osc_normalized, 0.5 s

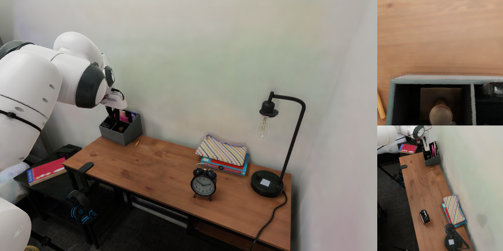R 701 323 121, 7 -2 -100, 12 99 -1, 23. Camera -27 -389 643, 80 32 -51, 37 -93 -1

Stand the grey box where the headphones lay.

[-0.001, 0.000, -0.107, 0.000, 0.000, 0.000, 0.48]
